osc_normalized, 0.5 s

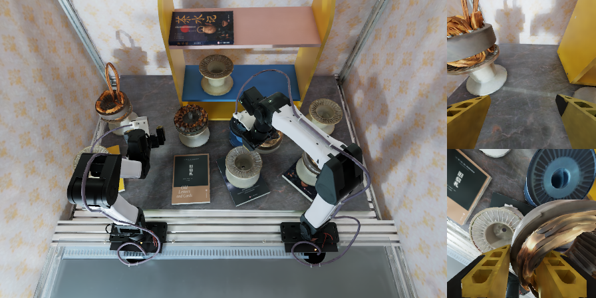R 277 -108 172, 11 12 -99, 67 -74 -1, 30. L 388 316 88, 91 15 -38, 16 -99 -1, 93. Camera -177 -13 949, 48 1 -87, 0 -100 -1

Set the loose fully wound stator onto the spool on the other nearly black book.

[-0.302, 0.305, 0.005, -0.016, 0.010, 0.236, 1.00, 0.000, 0.000, 0.000, 0.000, 0.000, 0.000, -1.00]
